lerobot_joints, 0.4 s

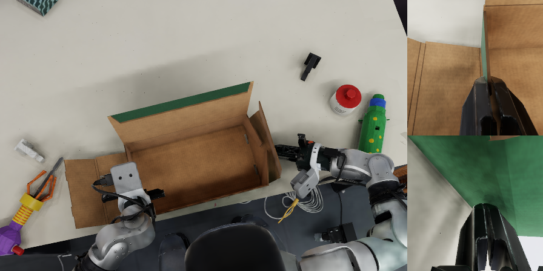R joints -9 -57 7 18 -42 -65 5, 250 -162 54, 45 80 -40, 34 26 90, 0. L joints -15 52 -19 -43 -93 40 71, 268 151 60, 75 2 -66, 2 -100 -1, 2. Camera 76 37 933, 27 -6 -96, -23 -97 0
{"right_j1.pos": -9.0, "right_j2.pos": -57.2, "right_j3.pos": 7.2, "right_j4.pos": 17.5, "right_j5.pos": -42.0, "right_j6.pos": -65.4, "right_j7.pos": 5.0, "right_grip.pos": 0, "left_j1.pos": -14.9, "left_j2.pos": 51.5, "left_j3.pos": -18.6, "left_j4.pos": -43.3, "left_j5.pos": -92.8, "left_j6.pos": 40.4, "left_j7.pos": 71.2, "left_grip.pos": 3}

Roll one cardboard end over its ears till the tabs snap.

{"right_j1.pos": -11.4, "right_j2.pos": -54.0, "right_j3.pos": 2.2, "right_j4.pos": 13.7, "right_j5.pos": -61.5, "right_j6.pos": -65.8, "right_j7.pos": -6.7, "right_grip.pos": 0, "left_j1.pos": -14.9, "left_j2.pos": 51.5, "left_j3.pos": -18.6, "left_j4.pos": -43.3, "left_j5.pos": -92.8, "left_j6.pos": 40.5, "left_j7.pos": 71.2, "left_grip.pos": 0}
